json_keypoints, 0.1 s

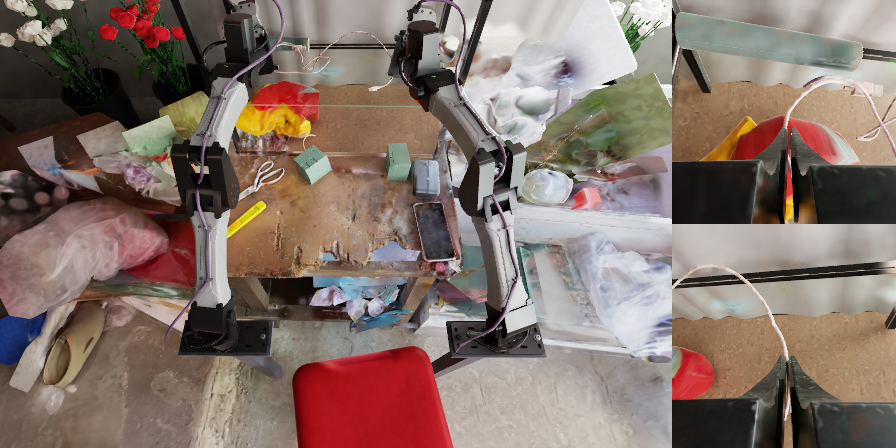R 662 -97 235, 95 15 -26, 9 -97 -22, 2. L 673 233 235, 94 -10 -33, -3 -98 20, 2. Camera -164 37 855, 48 2 -88, 1 -100 -2
{"right": {"points": [547.9, -115.5, 266.7, 661.3, -86.5, 237.8, 663.4, -108.1, 232.9]}, "left": {"points": [560.7, 244.1, 274.6, 673.0, 221.9, 236.9, 673.6, 243.3, 232.5]}}

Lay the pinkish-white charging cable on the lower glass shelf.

{"right": {"points": [562.9, -118.0, 258.0, 677.8, -91.9, 233.1, 680.1, -111.6, 231.0]}, "left": {"points": [576.2, 243.6, 265.5, 690.8, 227.2, 232.4, 691.2, 247.1, 230.0]}}
